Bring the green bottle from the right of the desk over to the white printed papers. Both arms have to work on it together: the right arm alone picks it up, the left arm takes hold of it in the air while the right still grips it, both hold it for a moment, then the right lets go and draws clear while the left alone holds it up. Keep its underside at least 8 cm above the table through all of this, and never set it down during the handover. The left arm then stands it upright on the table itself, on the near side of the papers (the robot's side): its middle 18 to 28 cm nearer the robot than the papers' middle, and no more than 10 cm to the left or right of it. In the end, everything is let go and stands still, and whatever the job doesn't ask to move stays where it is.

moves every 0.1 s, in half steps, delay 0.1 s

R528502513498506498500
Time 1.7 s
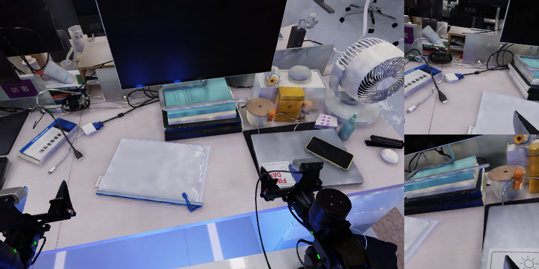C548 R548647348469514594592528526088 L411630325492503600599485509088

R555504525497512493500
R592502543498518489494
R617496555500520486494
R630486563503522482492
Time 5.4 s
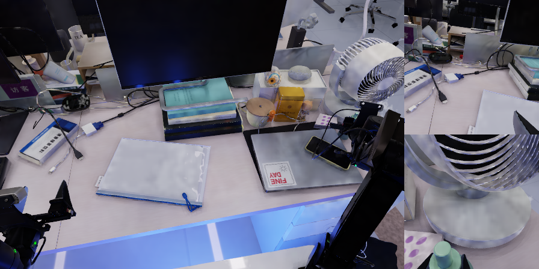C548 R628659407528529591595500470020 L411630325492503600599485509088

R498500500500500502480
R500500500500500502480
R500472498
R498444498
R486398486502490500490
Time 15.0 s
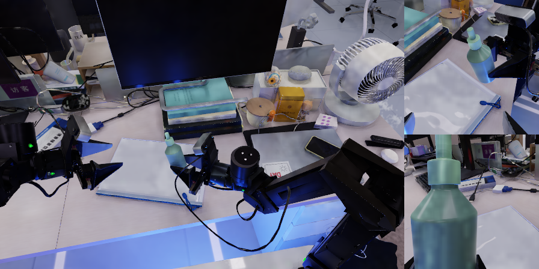C548 R476642348404503529529518594042 L452623340582538543550489414071

R444464485541468521490 L525500496496522501500
R471470491526482514490 L515498494498514500500
R490474496515492508490 L509496491498508498500
R498478500509500508490 L505494493
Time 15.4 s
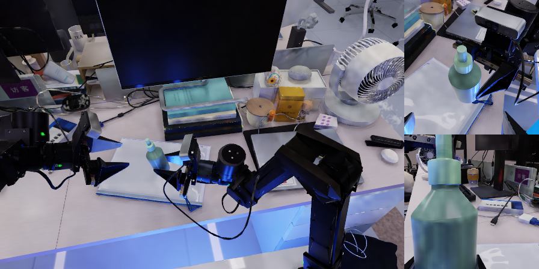C548 R469640346401494515515505599042 L454624341584540536543489410071

R498480502505500507490 L505492493
R497480504505502507490 L505494493
R497484504505502505490 L505494493
R499486504 L503494496
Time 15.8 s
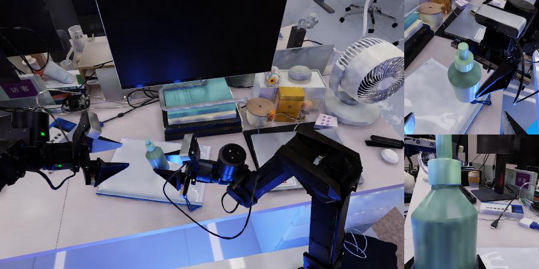C548 R469639346401492515515503599042 L454623340585540535542488410071

R500490502 L502496498
R500494500
R500496500
R500496500
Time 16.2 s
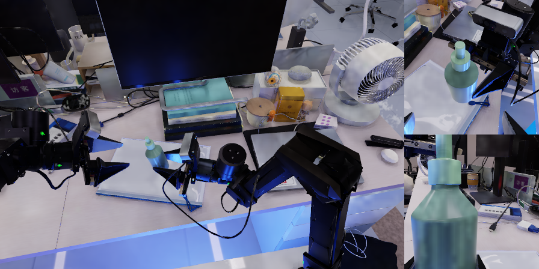C548 R469638346402491515515503599042 L455623340585539534542488410071

hold
hold
L515508506
L530516513500500502500
L548526526501498506500
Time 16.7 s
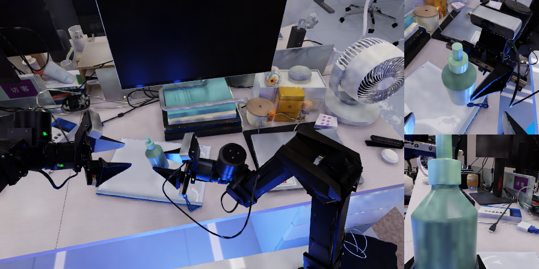C548 R469638346402491515515502599042 L458624340586539532540488409071

L557532536503494509500
L553530535503494507494
L543526533501494504494
L528518527501494504494
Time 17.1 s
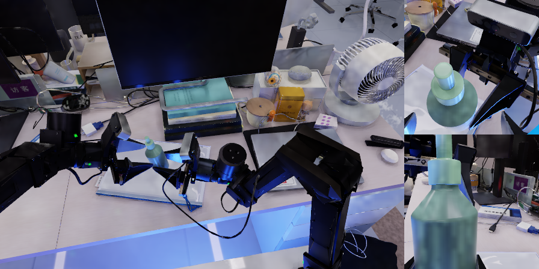C548 R469638346402491515515502599042 L469629345585542532540489409066

L517514519501494504500
L508506513502494502460
L502504511502496502460
L499504508502496502460
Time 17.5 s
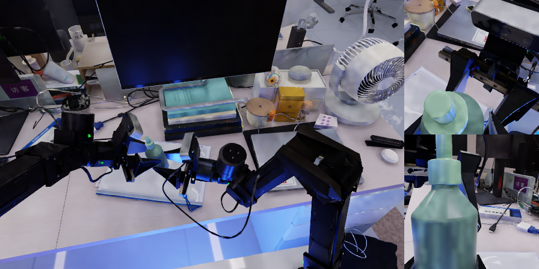C548 R469638346402491515515502599042 L471631347584543534541490410043

L499502504502498500460
L499502504502498500460
L499502504500498500460
L499502504
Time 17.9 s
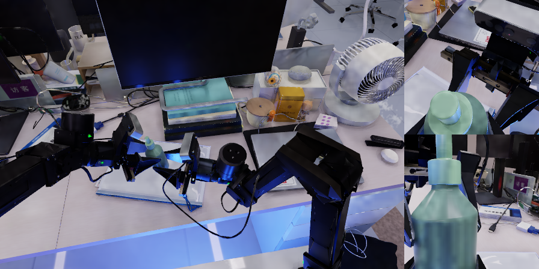C548 R469638346402491515515502599042 L472631347584543534541490409043

L499502504
hold
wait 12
R500500500500500500516
R500500500500500500516
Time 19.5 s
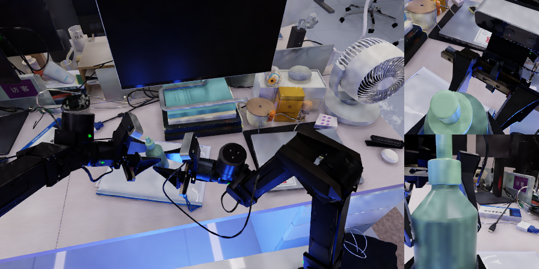C548 R469638347402491516516502599043 L472631347584543534542490410043

R500500498500498500513
R502506498 L503492492501506496490
R502508498 L504490490503506496490
R502506498 L503492492
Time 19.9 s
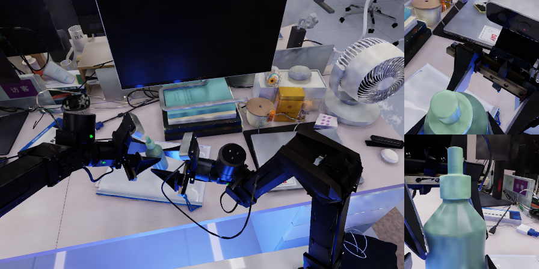C548 R468637346402490515515501599056 L471632348583544535544490410043

R500506500 L501494496
R523506498 L500496498
R544506493
R577500488499500496500
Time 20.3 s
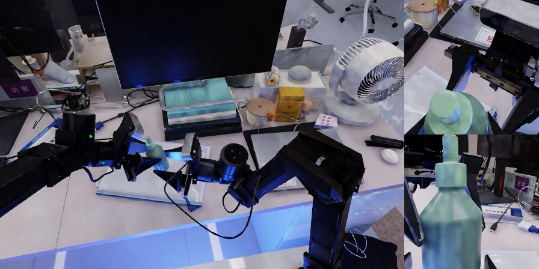C548 R473638346401492515515502599056 L472632347583543534542491410043

R598492483499498492500
R610488483499498482500 L484500499498494502490
R608494481494498473500 L466500499498488502490
R594498481492498472500 L438502498497476504490
